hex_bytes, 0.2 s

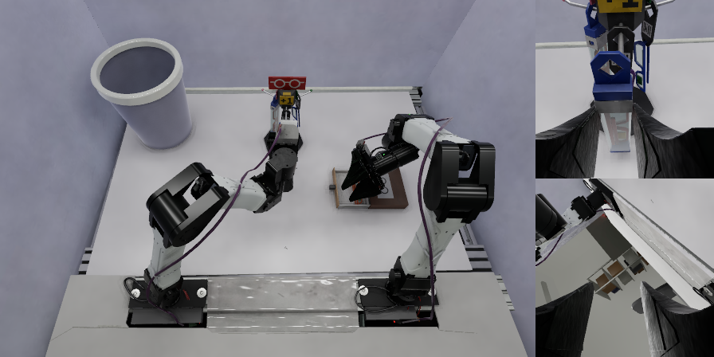R 216 693 351, -85 46 -26, 53 80 -30, 49. L 46 689 532, 5 2 100, 100 -1 -5, 30. Camera 851, 0 87 49, 100 0 0

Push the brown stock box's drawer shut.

8008008008008008006BF7FB8047FF800800800FFF
